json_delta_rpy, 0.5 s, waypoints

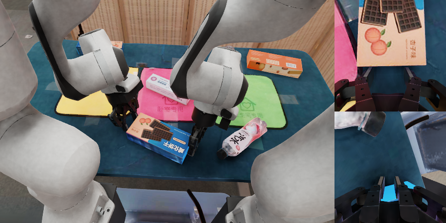R 201 -60 25, -41 17 -90, -83 34 44, 18. L 286 164 20, -21 -28 -94, -92 37 10, 50. Camera -172 6 664, 63 4 -77, 9 -100 2

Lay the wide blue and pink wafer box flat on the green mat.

{"right": {"position": {"x": 2.6, "y": 3.6, "z": -1.0}, "rotation": {"roll": 0.2, "pitch": 0.4, "yaw": 0.4}, "grip": 0.22}, "left": {"position": {"x": -2.1, "y": -3.9, "z": -1.0}, "rotation": {"roll": 0.0, "pitch": 0.6, "yaw": 0.2}, "grip": 0.60}}
